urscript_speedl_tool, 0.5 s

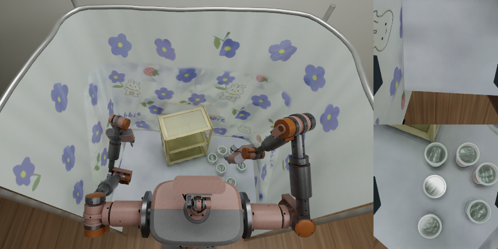R 277 1200 516, -27 89 37, 79 -1 61, 78. L -369 1215 586, -1 100 -1, 100 1 1, 78. Camera 1549, 1 86 52, 100 -1 0

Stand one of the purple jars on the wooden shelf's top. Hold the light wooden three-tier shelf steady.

speedl(in_tool([-0.130, -0.017, 0.107, -0.38, 0.31, 0.55]), a=5) # right
rq_move(2) # right
speedl(in_tool([-0.076, 0.178, 0.157, -0.03, 0.30, 0.00]), a=5) # left
rq_move(0) # left
